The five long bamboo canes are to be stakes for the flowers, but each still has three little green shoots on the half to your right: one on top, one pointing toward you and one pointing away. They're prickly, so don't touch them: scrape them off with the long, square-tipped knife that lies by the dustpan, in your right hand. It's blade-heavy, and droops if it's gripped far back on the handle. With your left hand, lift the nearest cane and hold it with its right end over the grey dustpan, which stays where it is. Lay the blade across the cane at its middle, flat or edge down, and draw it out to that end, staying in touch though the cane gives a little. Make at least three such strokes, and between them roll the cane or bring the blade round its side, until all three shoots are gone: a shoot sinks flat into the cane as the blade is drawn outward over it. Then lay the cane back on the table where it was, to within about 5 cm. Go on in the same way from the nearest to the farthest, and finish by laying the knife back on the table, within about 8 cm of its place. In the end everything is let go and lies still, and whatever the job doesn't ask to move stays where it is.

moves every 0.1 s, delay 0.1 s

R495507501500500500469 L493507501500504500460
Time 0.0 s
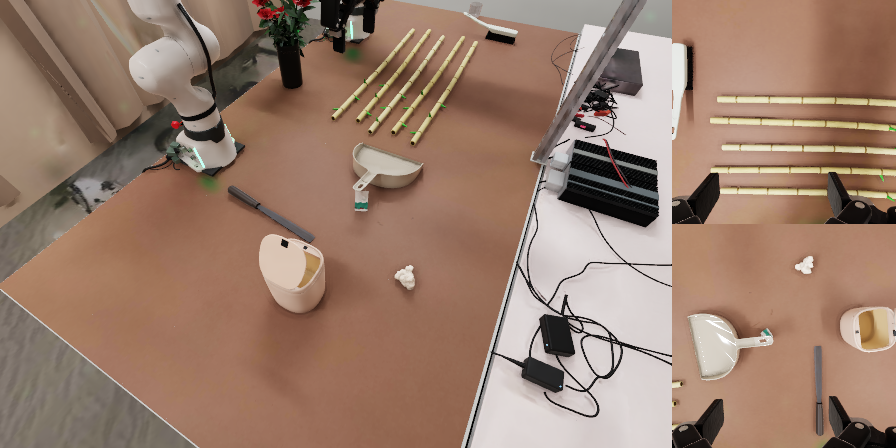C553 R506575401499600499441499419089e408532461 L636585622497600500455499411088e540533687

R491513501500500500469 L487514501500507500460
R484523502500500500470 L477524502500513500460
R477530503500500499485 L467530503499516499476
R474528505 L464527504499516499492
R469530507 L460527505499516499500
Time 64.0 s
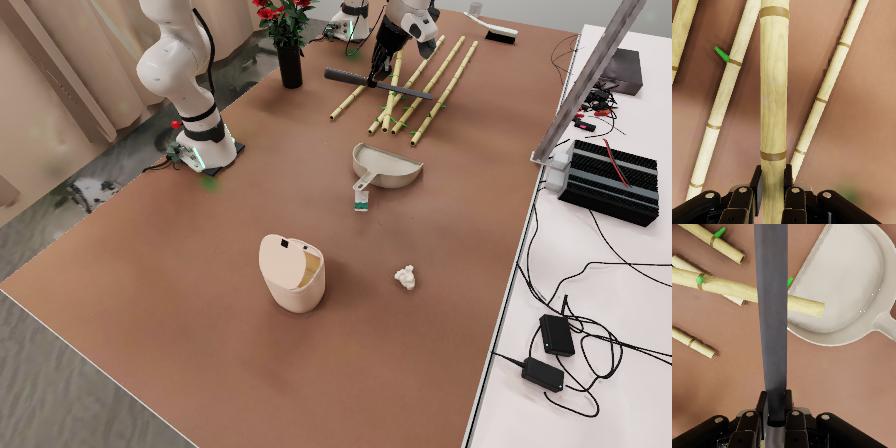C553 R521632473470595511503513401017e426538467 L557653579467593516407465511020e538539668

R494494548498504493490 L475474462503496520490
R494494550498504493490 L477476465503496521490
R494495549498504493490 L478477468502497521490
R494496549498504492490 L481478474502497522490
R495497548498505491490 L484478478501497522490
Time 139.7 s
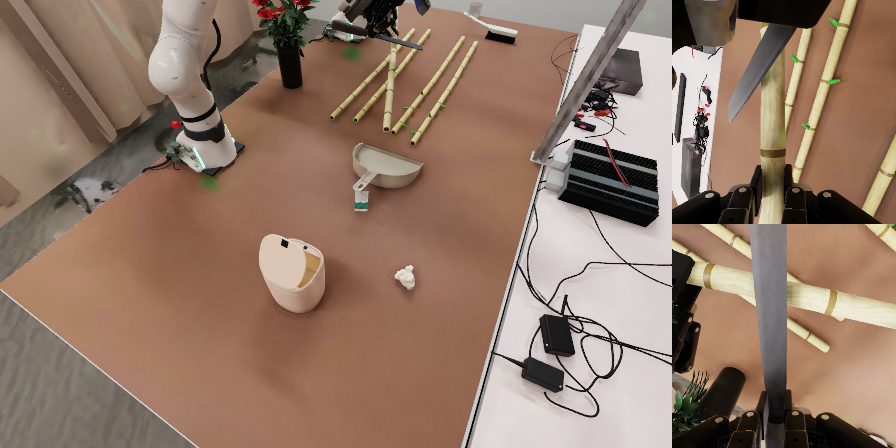C553 R524628539454588513508519402017e449555484 L549640561568570479431571513020e519533677

R509504508
R509503507
R508503506
R507503505
R505503503
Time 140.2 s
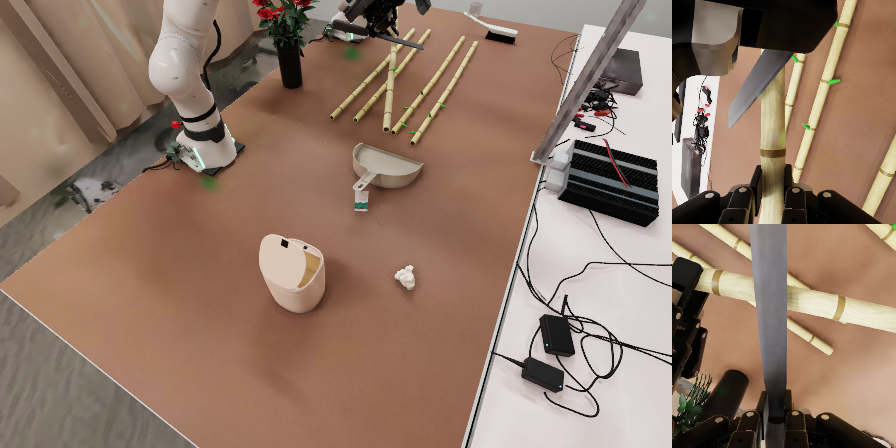C553 R525628541455588514507519402017e450556484 L549640561568570479431571513020e519533677

R503502501
hold
R500499498
R499498498
R499499498
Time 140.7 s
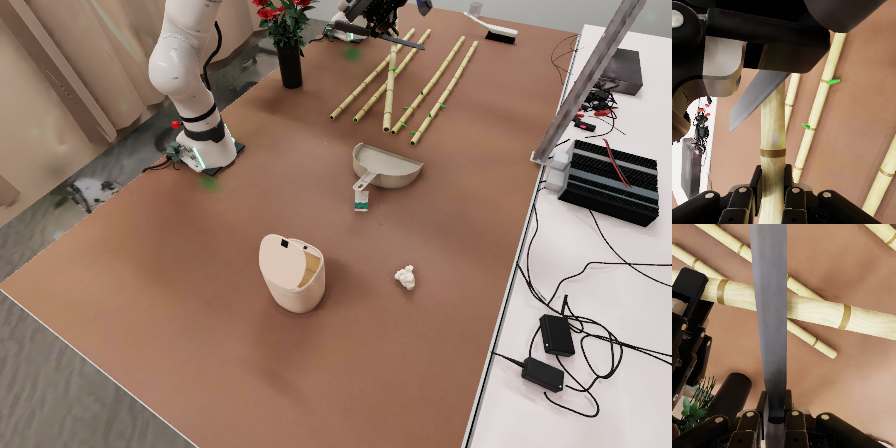C553 R527629542455588515506520402017e451557484 L549640561568570479431571513020e519533677

R498499498
R498500498
R498500498
R498500498
R498500498
R494503495497500500490
R490506492495501500490
R488508477494500500490
R486508464494499500490
R486506452495499499490
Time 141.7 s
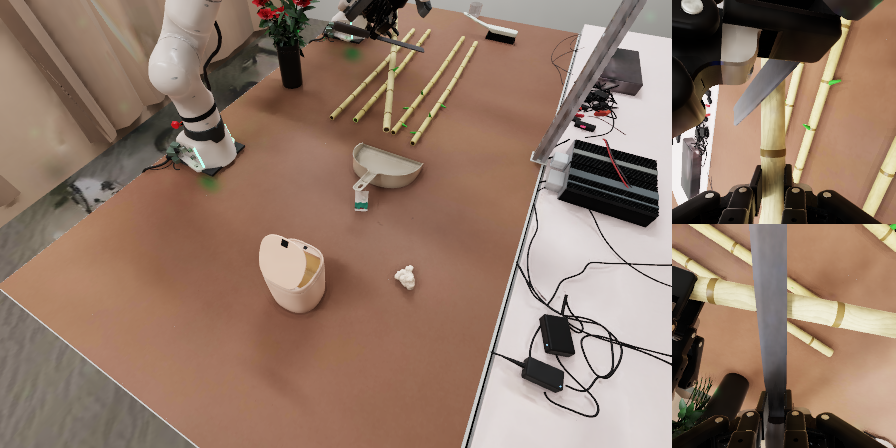C553 R525631539454588513505517402017e450556483 L549640561568570479431571513020e519533677

R486505445496498499490
R487505453497498499490
R487505453497497498490
R486507453497497498490
R488506461497496498490
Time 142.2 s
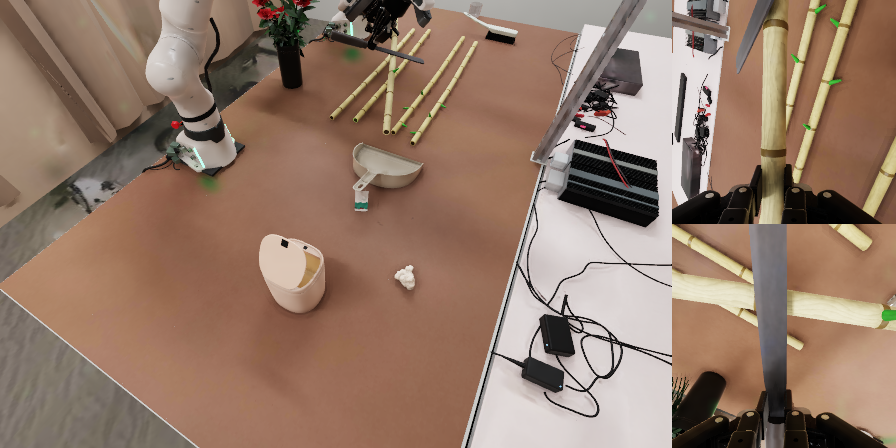C553 R523632523454588509504512401017e445551479 L549640561568570479431571513020e519533677

R487506458497496498490
R487506455497496498490
R488506461498496498490
R487506457498497499490
R486506453498497499490
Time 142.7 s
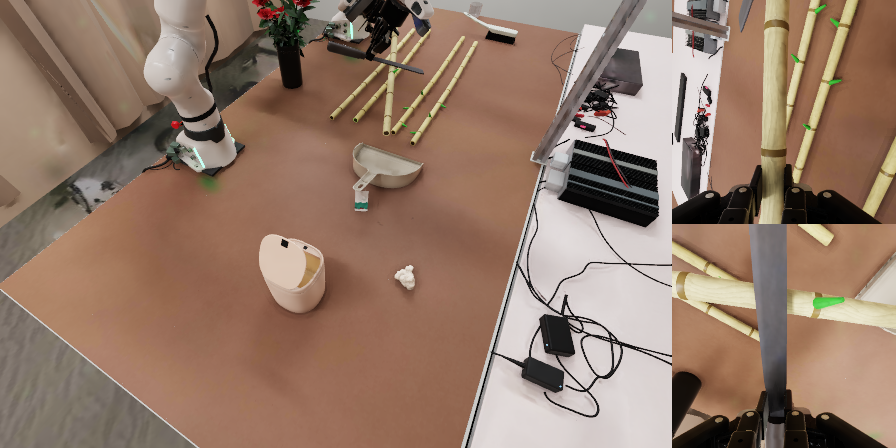C553 R521634509454589506505509401017e441547475 L549640561568570479431571513020e519533677

R487505460498497499490
R487506457499497498490
R486506454499496498490
R487505460499496498490
R486506457499497499490
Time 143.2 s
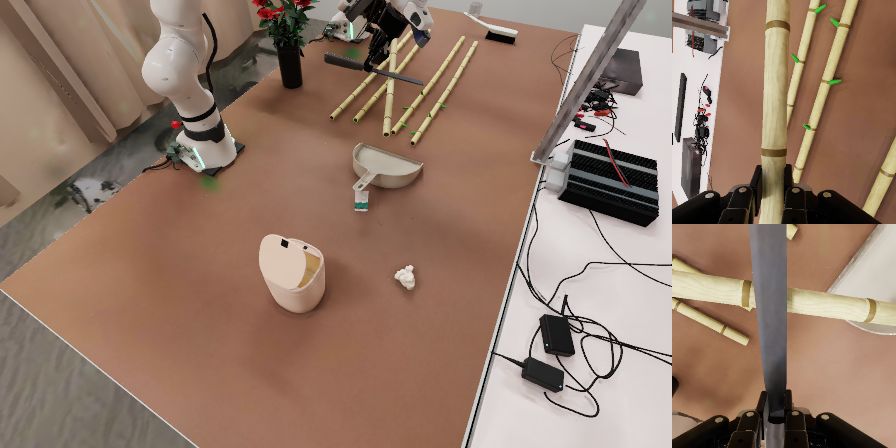C553 R518636495455589504506507400017e438545472 L549640561568570479431571513020e519533677

R486506455500497499490
R487505461500497499490
R487506458500497499490
R486506455500497499490
R487505462500497498490
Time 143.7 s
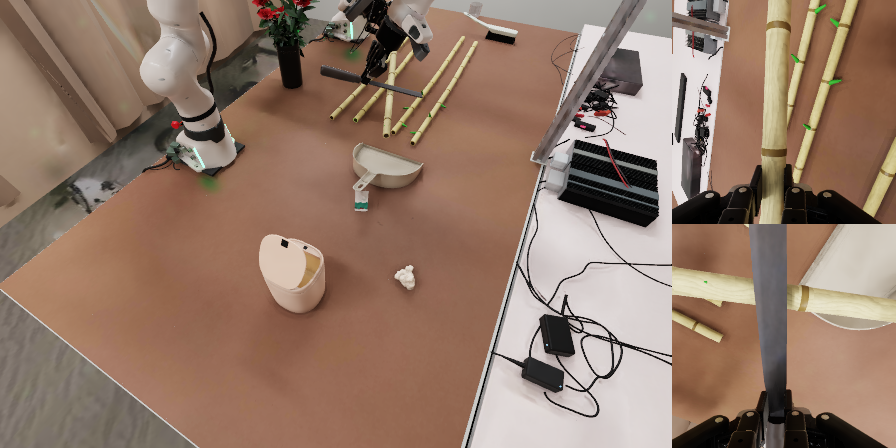C553 R516638483454589504506507400017e435543469 L549639561568570479431571513020e519533677

R486506459500497498490
R485506456500497499490
R486505462500496499490
R485506459500497499490
R485506457500497499490
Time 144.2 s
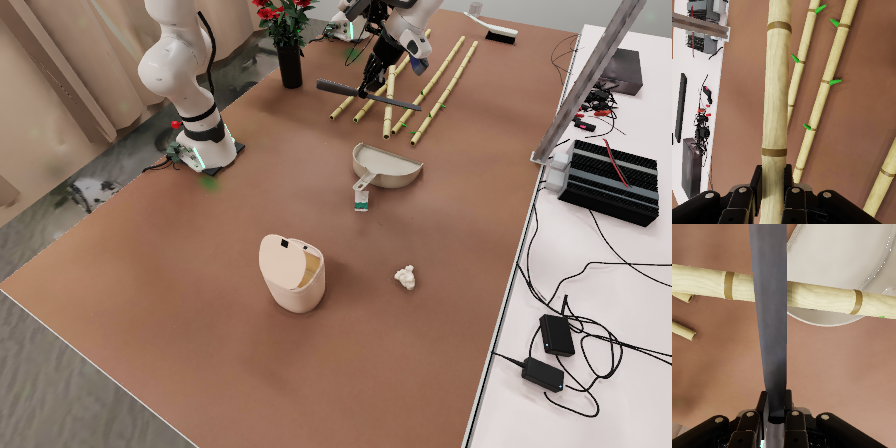C553 R514640467455589504506507400017e433541466 L549639561568570478431571513020e519533678

R486505463500497499490
R485506460500497499490
R485507457500496499490
R486506464500496499490
R485507461500497499490
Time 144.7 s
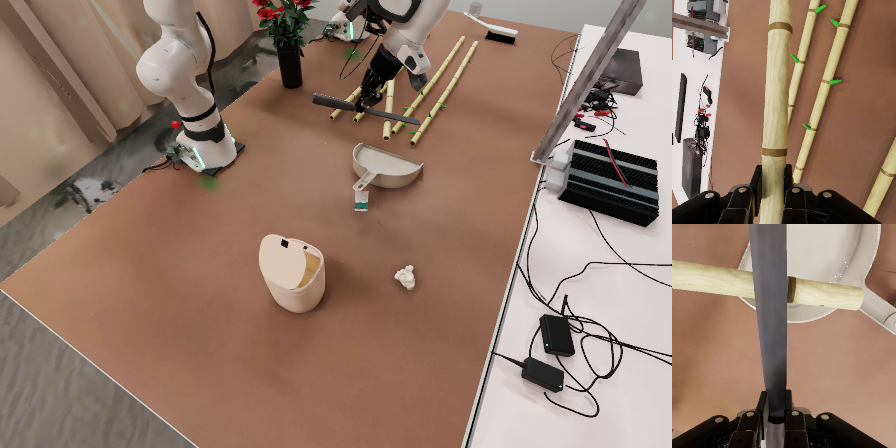C553 R511643453455589503506507400017e432541463 L549639561568570478431571513020e519533678

R485507458500497499490
R486506464500497499490
R485507460500497499490
R485507458500496499490
R486507462500496499490
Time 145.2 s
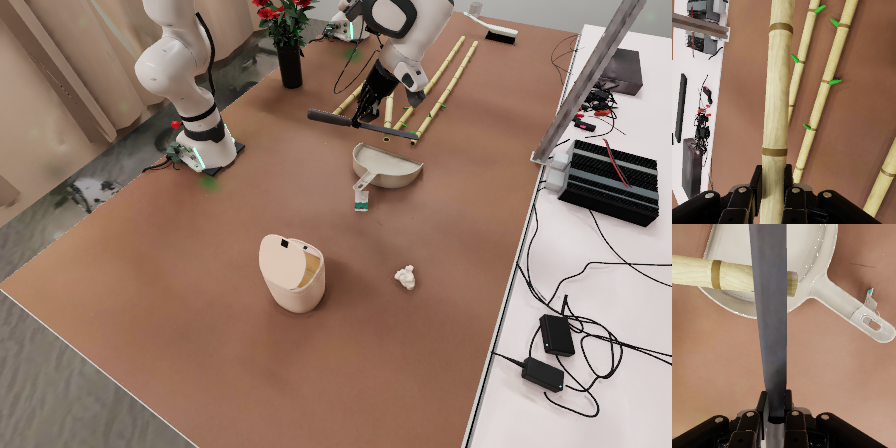C553 R508646440455589503506506400017e431541460 L549639561568570478431571513020e519533678

R486507459501496499490
R487507456501497499490
R488506457501497500490
R506493465501496500490
R525480474502496500490
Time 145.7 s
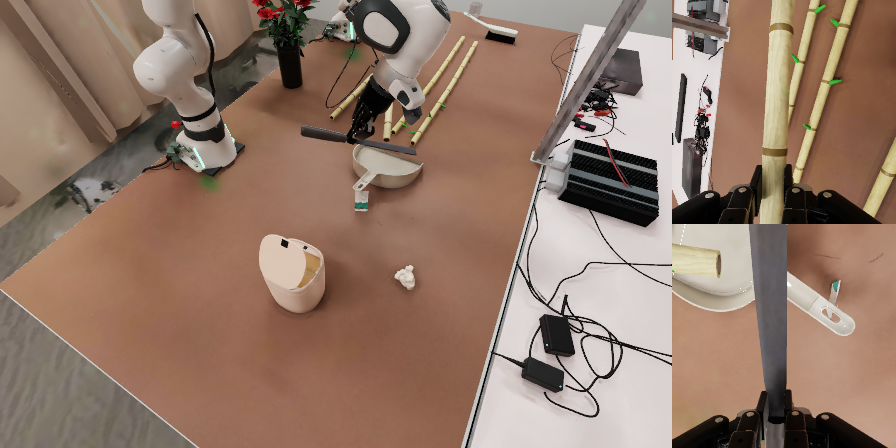C553 R505647426456590504505507400017e432542457 L549639561568570478431571513020e519533678

R535474484503495500490
R538473490503495501490
R527483493503496501490
R517493496502497502490
R508500498502497502490
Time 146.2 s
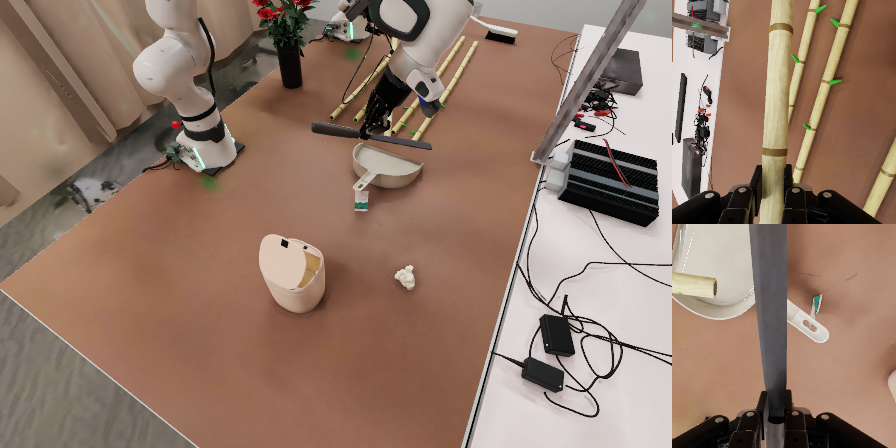C553 R515639422457590504507508401017e435545454 L549639561568570478431571513020e519533678

R504502499502497502490
R502500499502497501490
R502499499502497501490
R502498499
hold
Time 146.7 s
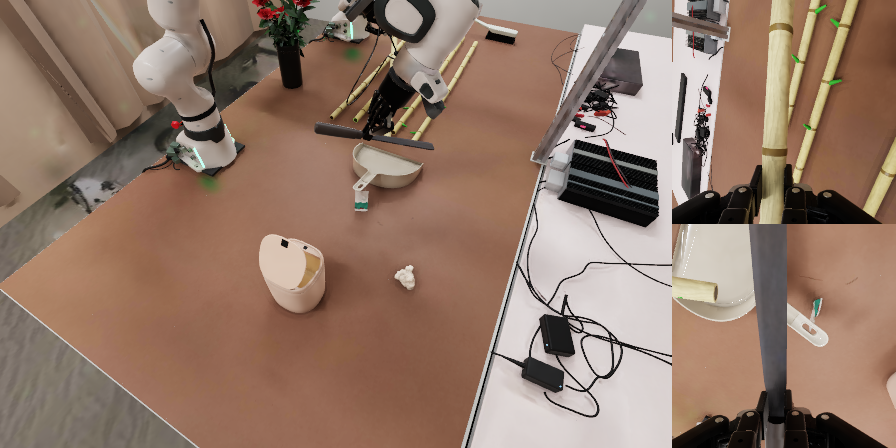C553 R515639422456590504509509401017e437546454 L549639561568570478431571513020e519533678

hold
hold
hold
hold
hold
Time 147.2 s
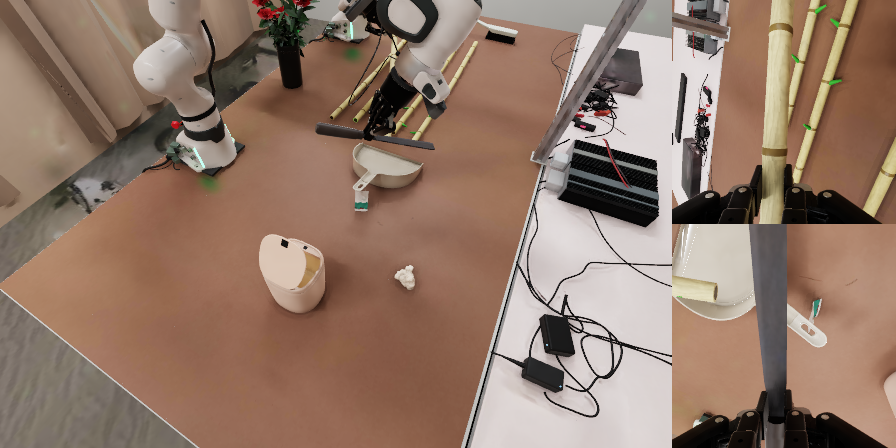C553 R516639421456590504510510401017e438547454 L549639561568570478431571513020e519533678

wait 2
L500500501501501503490
L501501501503503506490
L501501502506505513490
L503500503508507517490
L505498504509509520490
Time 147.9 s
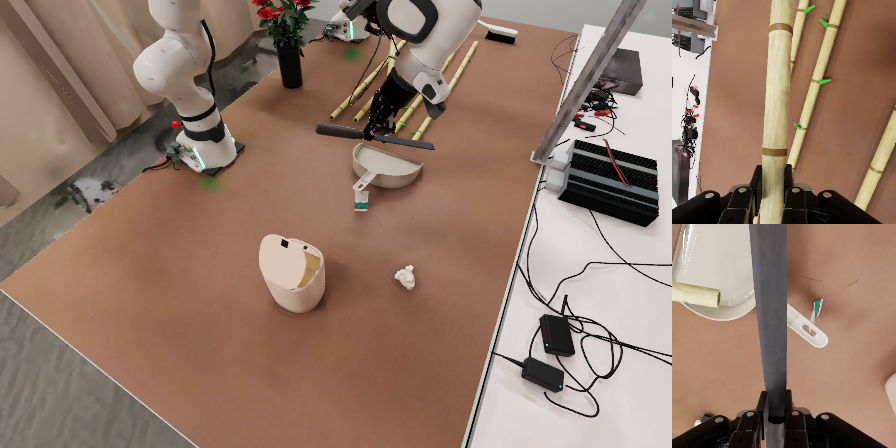C553 R516640422456590505510510401017e438547454 L548641561559578480424562517020e520532679

L506497504509510521490
L505498504509510521490
L503499504509511521490
L502500503509511521490
L501500501509511522490
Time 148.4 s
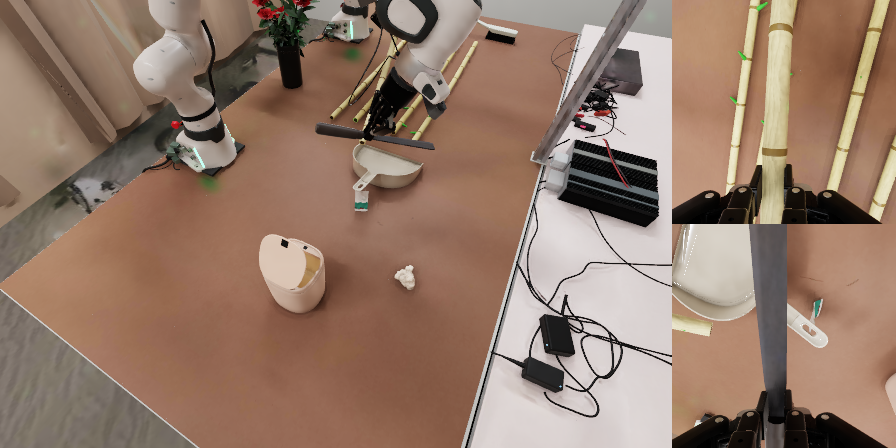C553 R516640422456590505510510401017e438547454 L550641565532594486412535531020e521531683

L506500503509511522490
L511501508510510522490
L520504516509509518490
L526507522508508515490
L528509526507507513490
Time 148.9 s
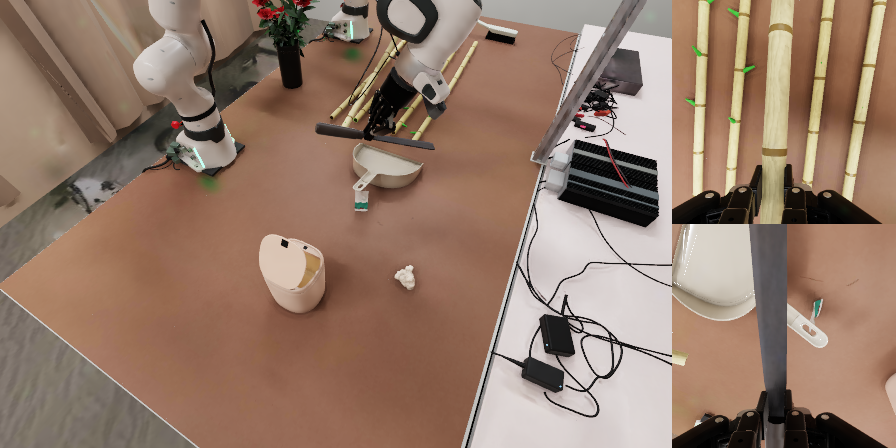C553 R516640422456590505510510401017e438547454 L555641571507600494410509542020e523531683

L528509529505506510490
L528509530504505508490
L527509533503504506490
L518506526502503504490
L517504528501503503490
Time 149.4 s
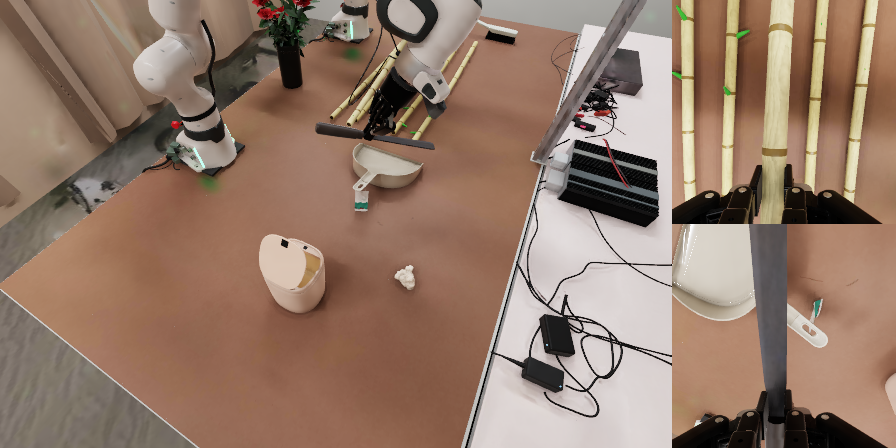C553 R516639422456590505510510401017e438547454 L568645582499600498410500544020e526531685

L518503530500503502490
L523503535500503502490
L519502528499503502490
L520505528499503502490
L521508527498503501490
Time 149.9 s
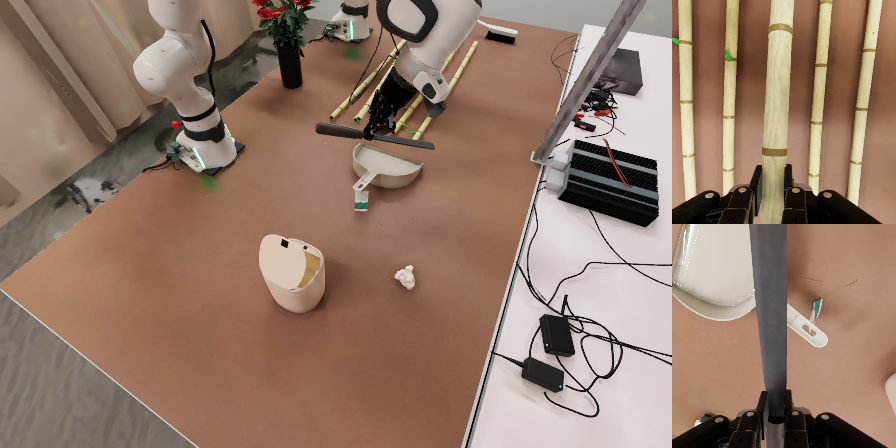C553 R516639422456590505510510401017e438547454 L577647593498600500410498544020e525531689

L525511530498503501490
L519509523499503501490
L515518518
L510528513499503501490
L507531509499503501490
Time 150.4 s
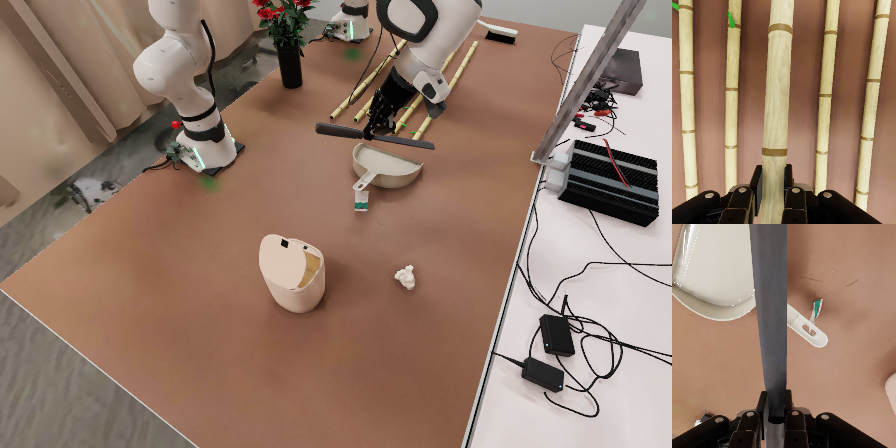C553 R516639422456590505510510401017e438547454 L584652602498600499410498544020e526530690

L505540506499503501490
L505547502500503501490
L504541498500503501490
L504544498500503502490
L506546498500503501490
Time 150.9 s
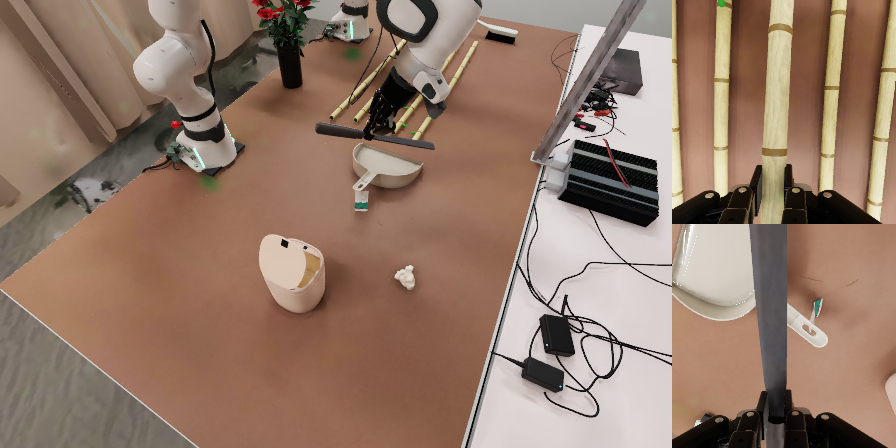C553 R516639422456590505510510401017e438547454 L584665605498600498410499544020e530532686

L506550500500503501490
L506553501500503501490
L506555502501503501490
L506556503501503501490
L506551502501503501490
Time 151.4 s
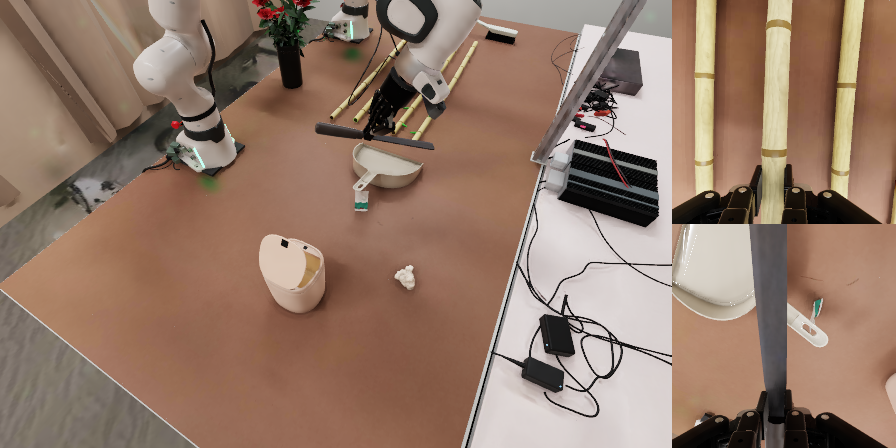C553 R516639422456590505510510401017e438547454 L585681606498600497410499544020e537535678

L506546502501503501490
L506538501501503501490
L506531500501503501490
L506521499501504500490
L506514497501504500490
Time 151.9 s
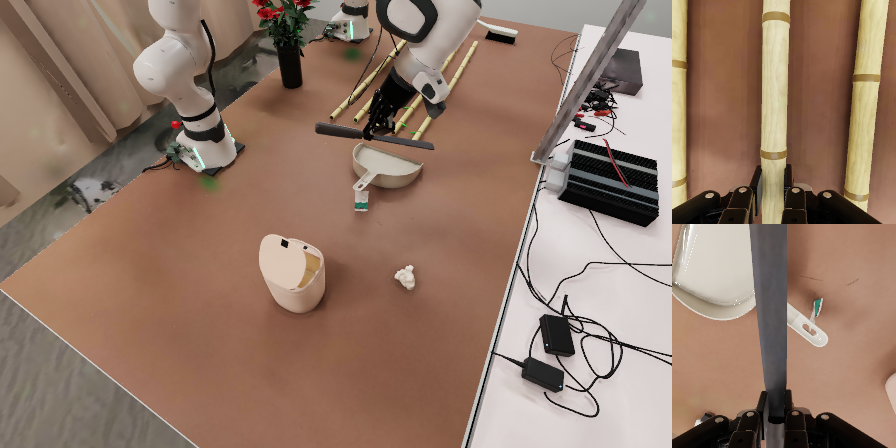C553 R515639422456590505510510401017e438547454 L585693607497600497410498544020e543539671

L506509497501504500490
L506507497501504500490
L506507497501504500528
L506507498501504500528
L505507498501503500528
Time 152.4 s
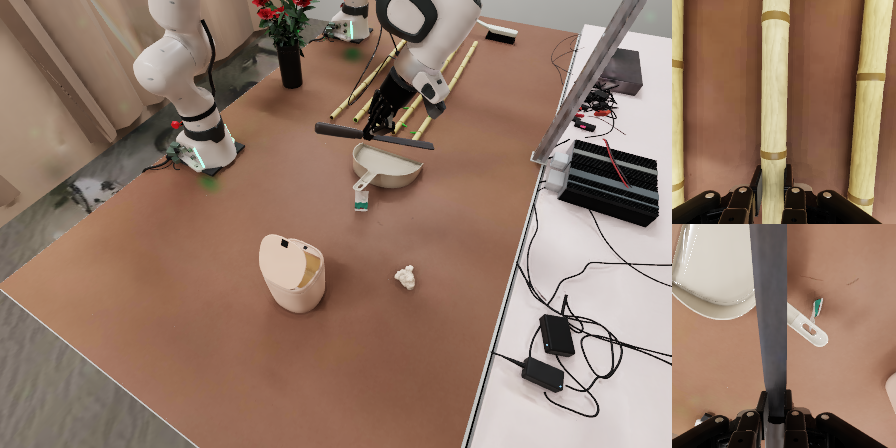C553 R515639422456590505510510401017e438547454 L586694606497600497411499545029e545540669

L503507499501502500519
L501505500501501501507
L500503500
hold
L499499501
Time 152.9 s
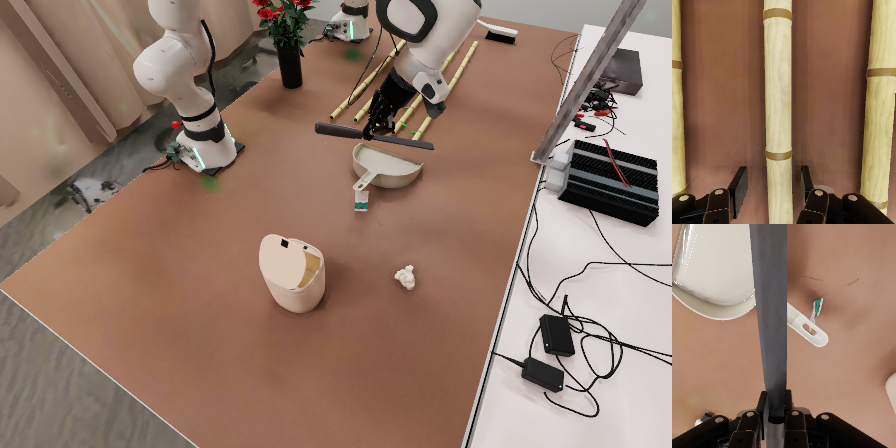C553 R515639422456590505510510401017e438547454 L587696606497600498412498547048e546541668

L498498501
L498498501
L498498501
L498498501
L498484501
L498470500
L514459498500500499500
L529453496
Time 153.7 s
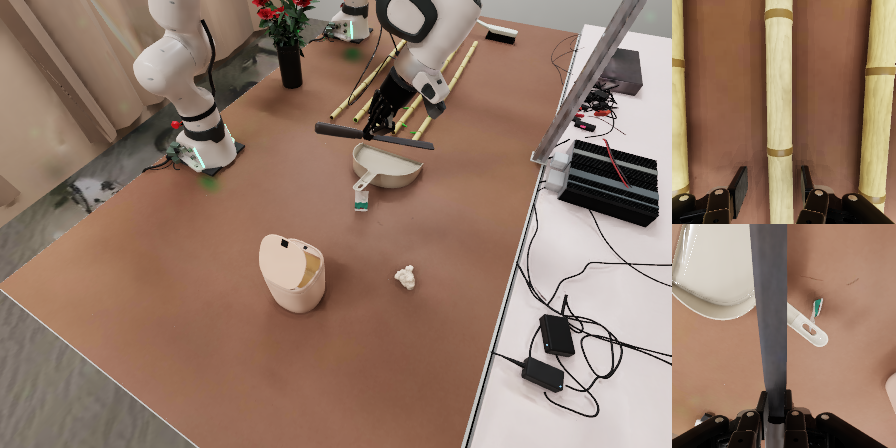C553 R515639422456590505510510401017e438547454 L588692606496600499412497547048e546540669

L538463496500501498500
L539478498
L534492499501501498500
L528500498
L522504497
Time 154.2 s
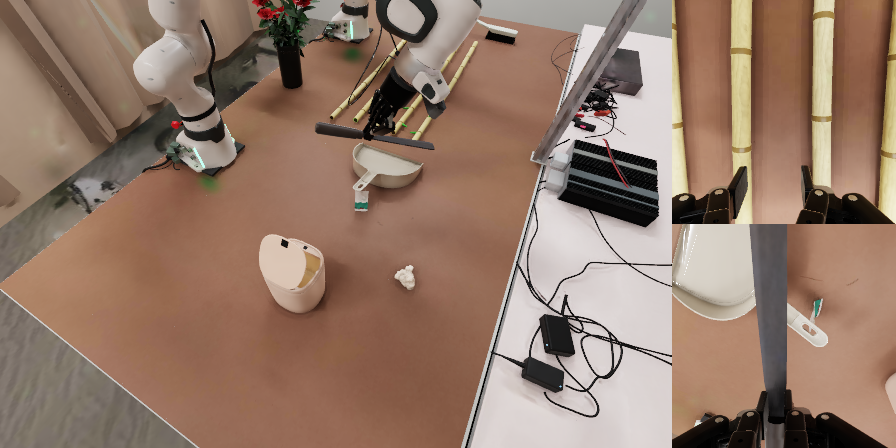C553 R516639422456590505510510401017e438547454 L601682605498600499412499547048e545538673

L516506496
L514506496
L513505497
L514504498501501499500
L514504498
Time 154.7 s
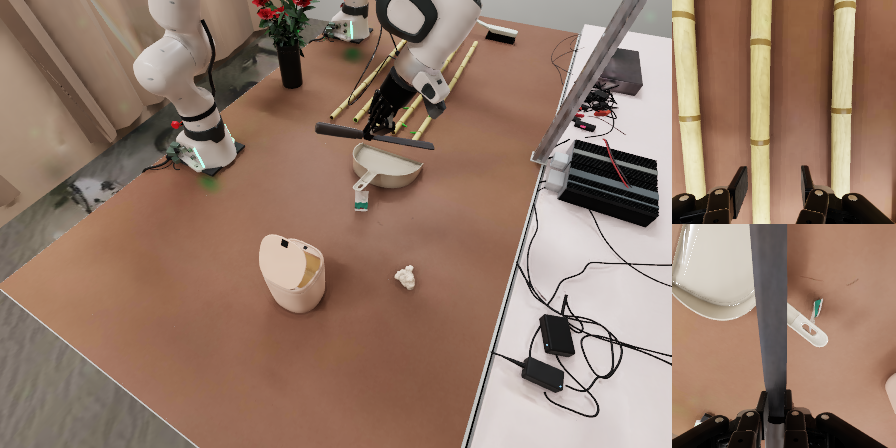C553 R516639422456590505510510401017e438547454 L605682604498600499412499547048e547539672

L514504498
L514504498
L511504498
L508504498
L505504499
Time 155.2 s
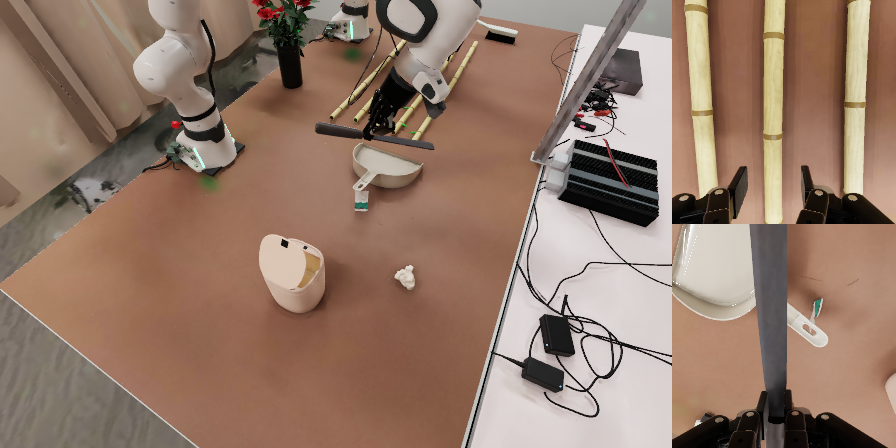C553 R516639422456590505510510401017e438547454 L609682604499600499412499548048e548540671

L504504499
L503503499
L502502499
hold
hold
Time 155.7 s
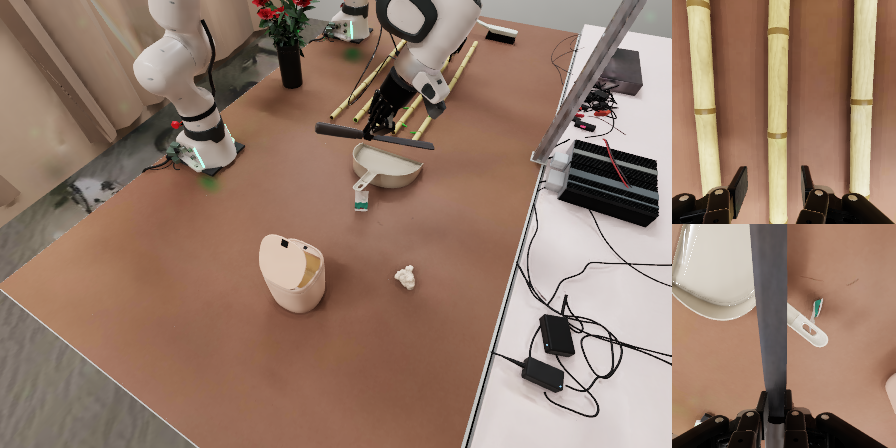C553 R516639422456590505510510401017e438547454 L610683604499600500412499548048e549541671

hold
L498499500
hold
hold
hold
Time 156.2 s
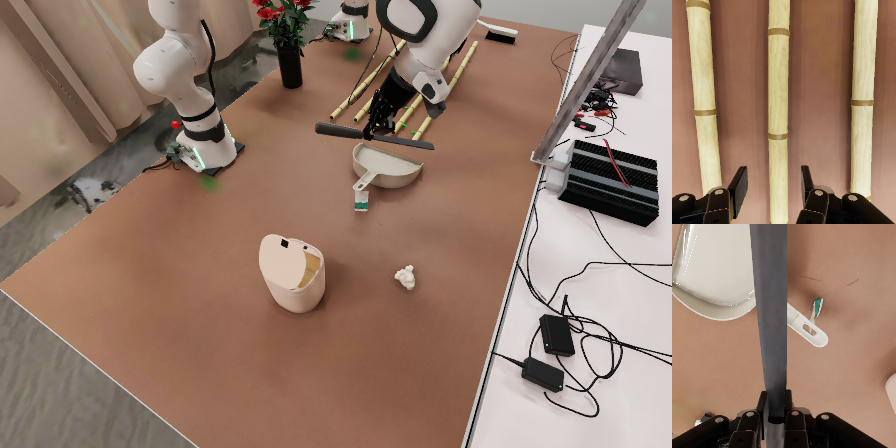C553 R516639422456590505510510401017e438547454 L610684603499600500412499548048e550541670

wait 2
L499508501
L499516501
L499525501
L499533500
L501531498
L501527498
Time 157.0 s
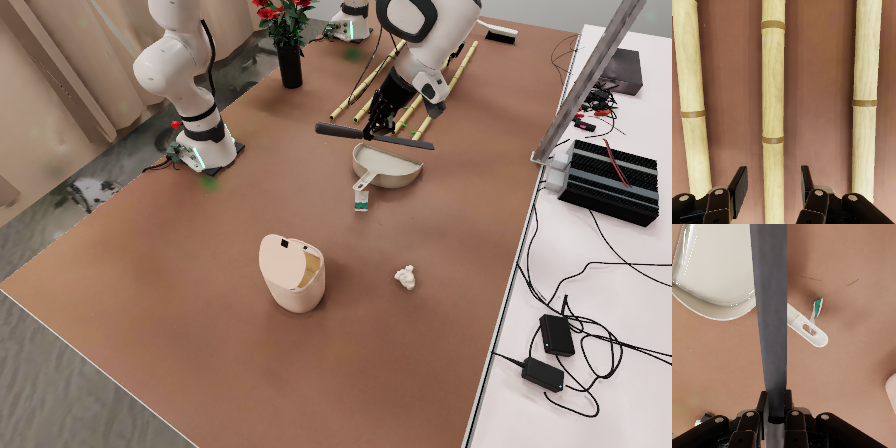C553 R516639422456590505510510401017e438547454 L609690604498600501413498548048e552543668

L502521497
L503516497
L504510496
L504506496
L504503496
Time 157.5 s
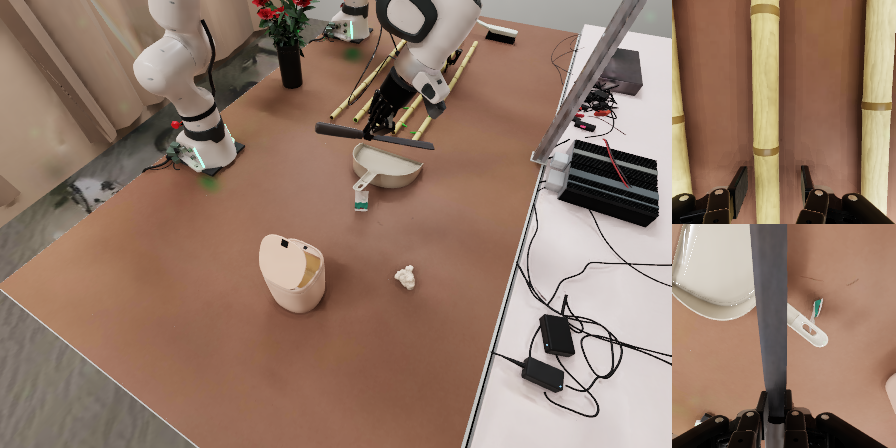C553 R516639422456590505510510401017e438547454 L609696605498600501413498549048e554546665

L504502496
L504502496
L503503496
L503503497500499498460
L501503498500499499460
L500502498500499499460
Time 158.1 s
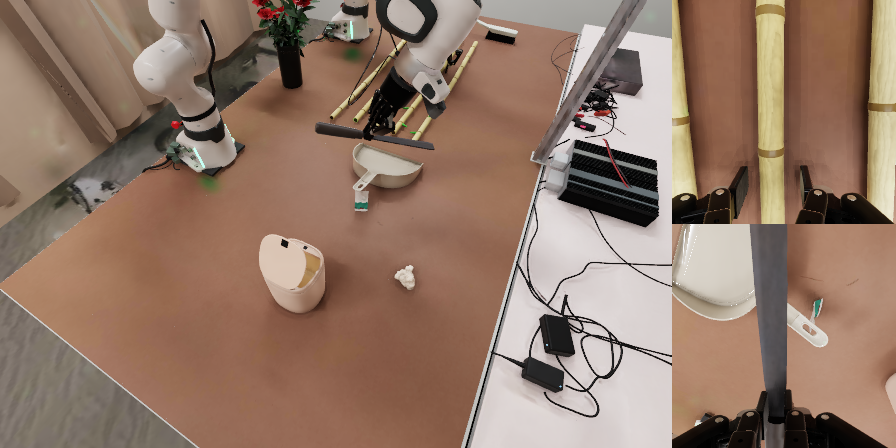C553 R516639422456590505510510401017e438547454 L609696604499600500413499549039e555546665

L500501498500499500469
L500500499500499500480
L500500499500499500480
L500500499500500500480
hold
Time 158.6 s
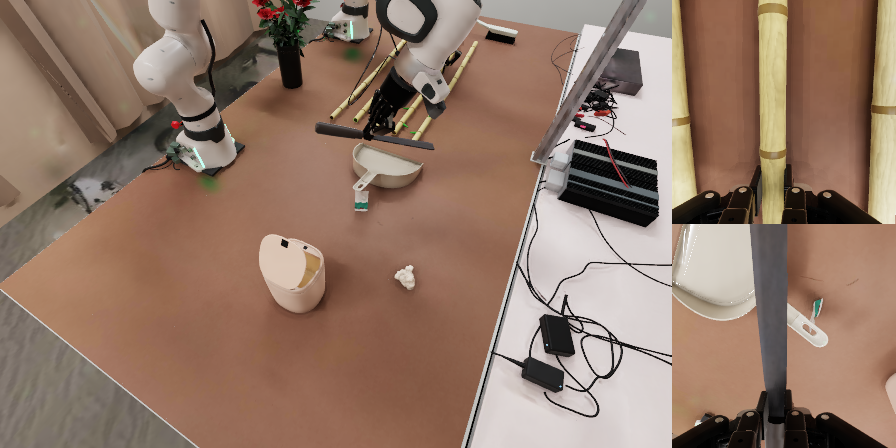C553 R516639422456590505510510401017e438547454 L610696604500600500412500548020e554546665

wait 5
L500486500
L500471500
L496457499501499501490
L491446499
L486438499501498502490
L485451500
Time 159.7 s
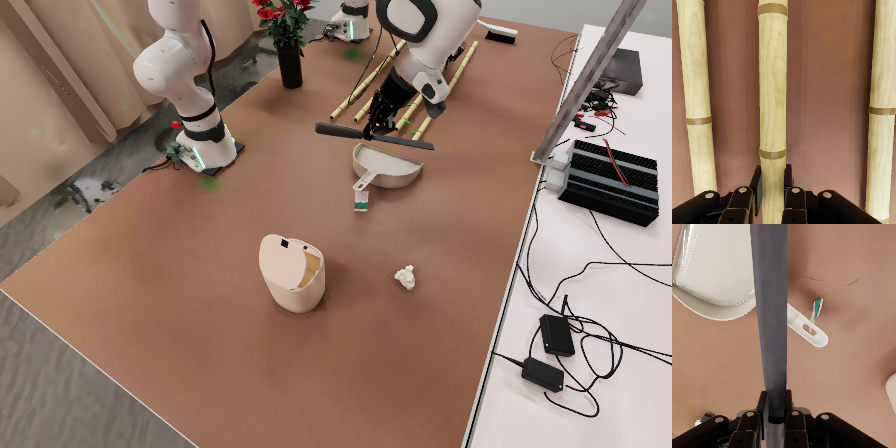C553 R516639422456590505510510401017e438547454 L611686601500600501412499547020e552544667

R500499507 L477456496501497503490
R501498514 L470461492502495505490
R501497520500501499490 L463462487503494507490
R500496517 L469468489502496506490
R499494525 L466470485502495507490
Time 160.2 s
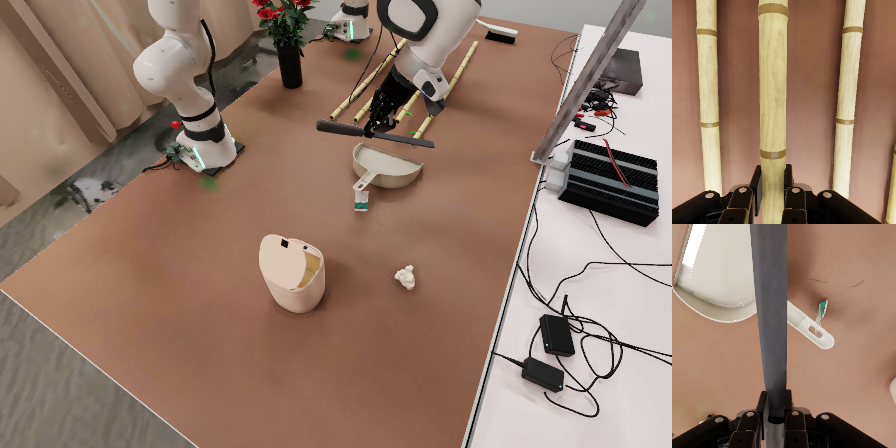C553 R516639426456590505509510401017e438546455 L604674598497600505410495544020e545539671

R499492532500501499490 L463472484502494508490
R500491541500502499490 L457472480503492509490
R500493533 L465476484502494508490
R500493535500501498490 L463475482502494508490
R500493537 L461475482502493509490
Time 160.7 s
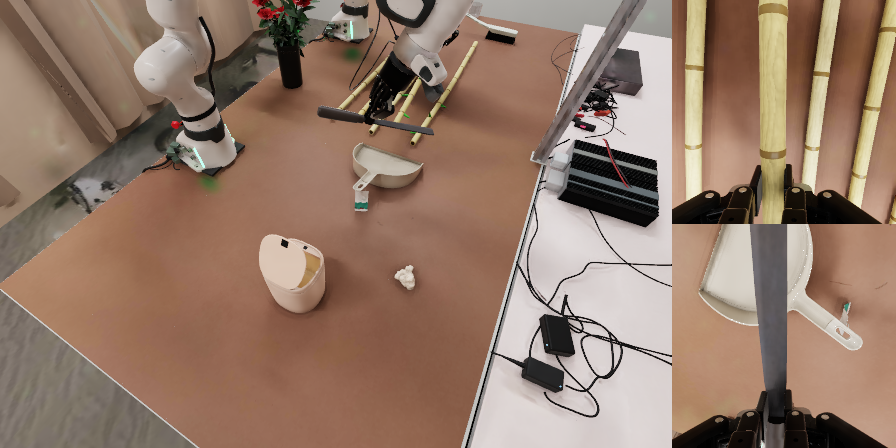C553 R517637438457590506507510401017e435544458 L593668591491599509408488537020e543539670

R500492542501502498490 L457473479502492510490
R499493533 L465477483501494509490
R500493534 L464477481502494509490
R500492536500502498490 L462477480502493509490
R501492541500502498490 L458475476503493510490
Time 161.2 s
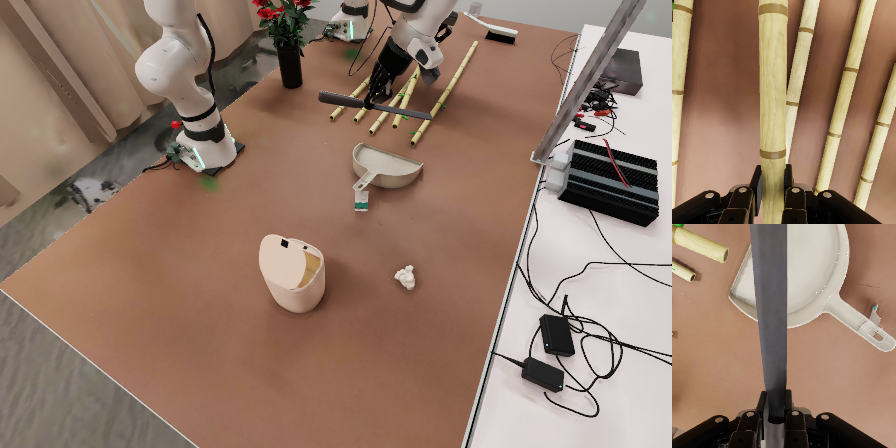C553 R517635451459591508505511401017e433542462 L582661584483598512406481528020e541539669

R501493533 L465480479502495509490
R500493534500501498490 L464480478502494510490
R501493536501502498490 L462480477503493511490
R501492541501502497490 L458478474504492513490
R501493532 L466481478503495511490
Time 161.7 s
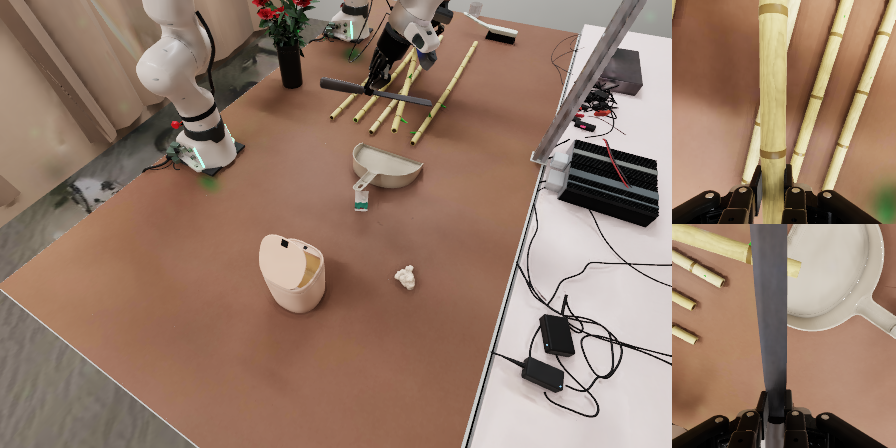C553 R518633465461592509503511401017e431540465 L571655577475596514406472519020e541540666

R501493535500502498490 L466481477503495513490
R501493538500502497490 L464480477503494515490
R502494544501503497490 L461477475503493518490
R501495548500503496490 L464478476503493519490
R501495549500503495490 L467479478503494520490
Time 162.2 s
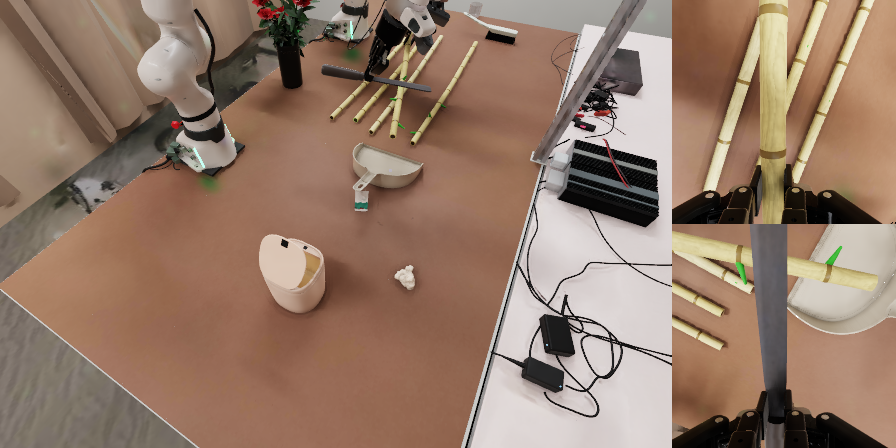C553 R519631480464593510501511401017e428539468 L560650570461591517409459510020e543544661

R501496548500503495490 L471480480503495520490
R500497548500503494490 L476482484503496521490
R500498547500503494490 L480483486502496522490
R500499547500503493490 L484483487501496522490
R500501547500504493490 L487483489501496523490
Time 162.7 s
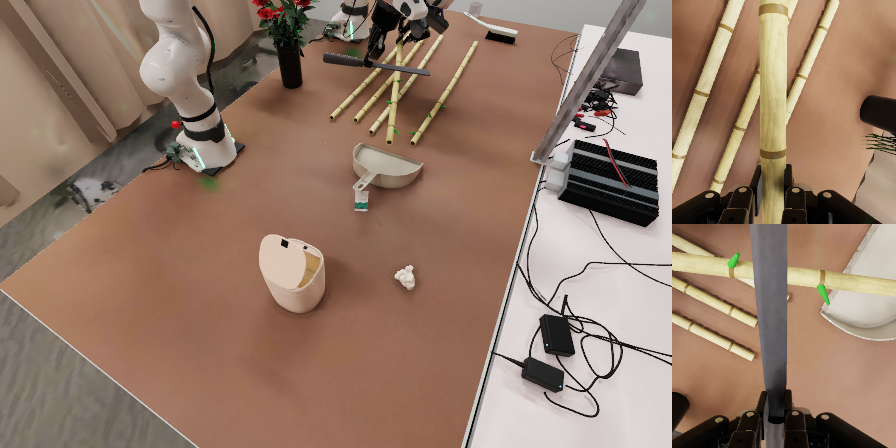C553 R519631499471595511498511401017e425537472 L553648566443580519419442502020e548549655

R500502547499504492490 L487482489500496523490
R500502547499504492490 L488482490500497523490
R500503547499504491490 L488481489499497523490
R500503547500504491490 L488480489499497524490
R500503546500504491490 L488479489499497524490
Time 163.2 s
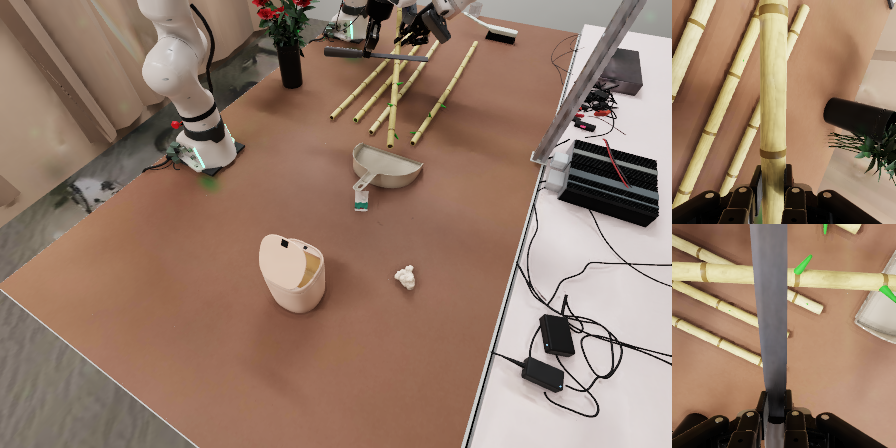C553 R520633518482598510493509401017e422536476 L550648565427565520433426494020e555557651

R500503546499504491490 L489479489498497523490
R501503546499504490490 L490478489498497523490
R502503545499504490490 L490477489498497522490
R502501529498502493490 L492477490497497518490
R504503523498502494490 L494477490497497515490
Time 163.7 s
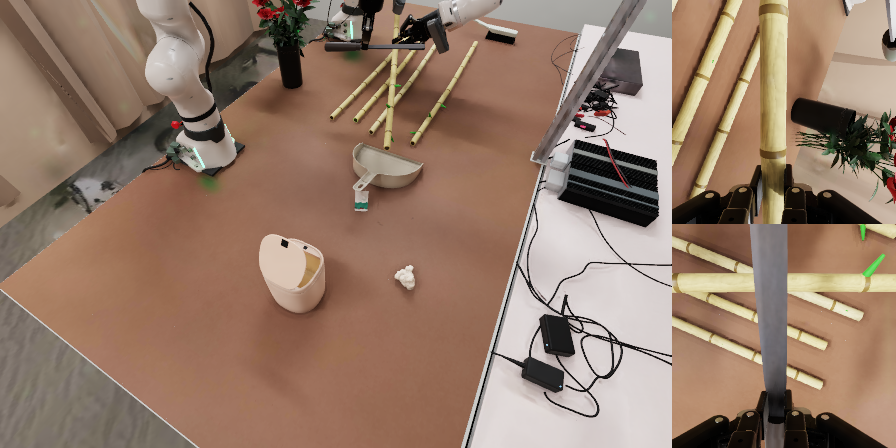C553 R519636537492599512488511401017e420535480 L548648564415549519449415490020e561564648

R506505518497501494490 L495476491497498513490
R508506518497501494490 L494475492497498512490
R508507519497500495490 L495475492497498511490
R508507518498500496490 L495475492496498510490
R509506513498500497490 L496476493496498509490
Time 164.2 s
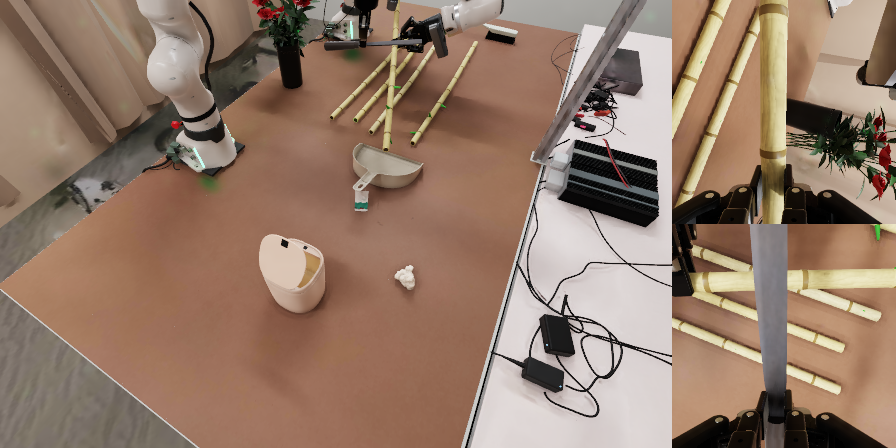C553 R518638543497599511486510401017e420535481 L547647563412543519454412488020e563568646

R511507510 L496476493496498509490
R512508508 L496476494496498508490
R512508508 L497476494496498508490
R512509509 L498481495497499506490
R512508510 L500488497498499504490
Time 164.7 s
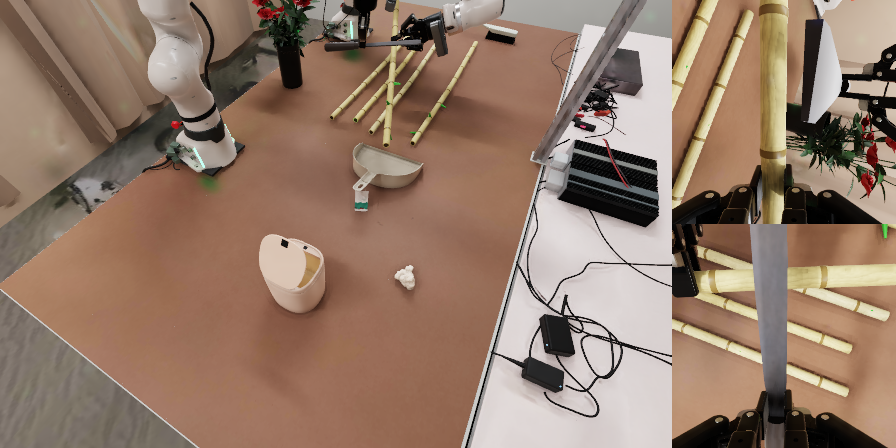C553 R518640546498599510485510402017e421536482 L546643562409539517459409490020e564568647

R513507510 L499495499
R512505509
R512502507 L498502500
R512500506 L498502500
R513499505
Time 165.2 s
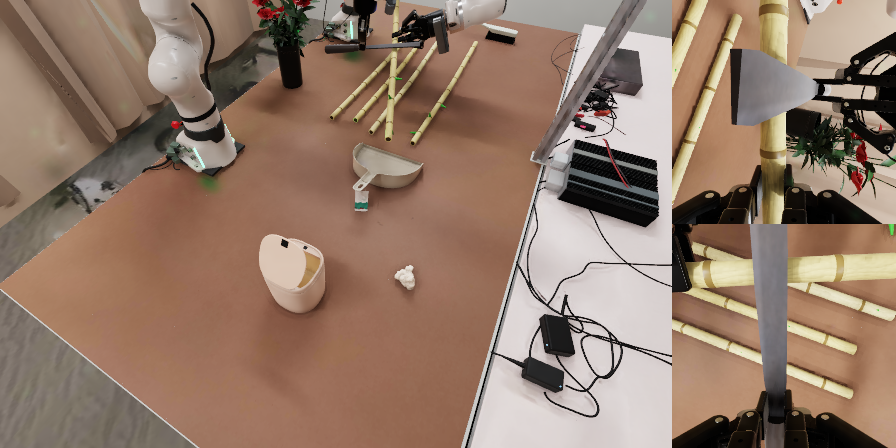C553 R518642547498599510485510402017e422537482 L546641562408537516462408491020e565568648

R513499505
R513499505
R511500505
R509500504
R505501502
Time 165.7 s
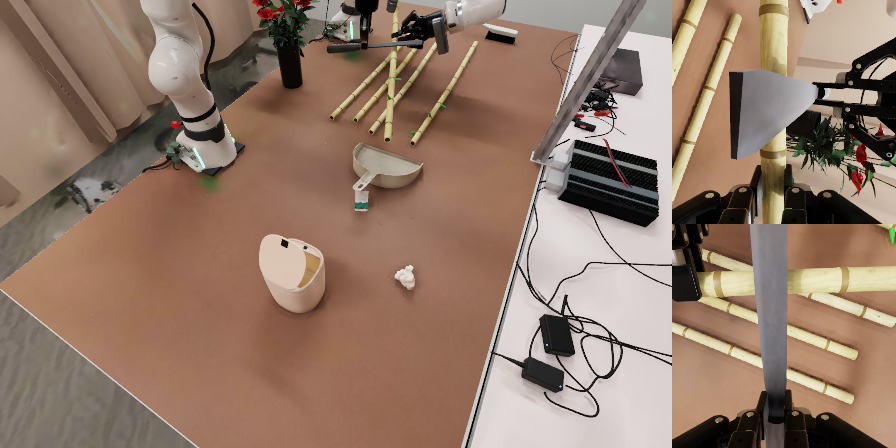C553 R521642548500600509487509401017e424537483 L546641562408537516462408490020e565568648

R502501500
R499500498
R498499498
R497498498
R497498498
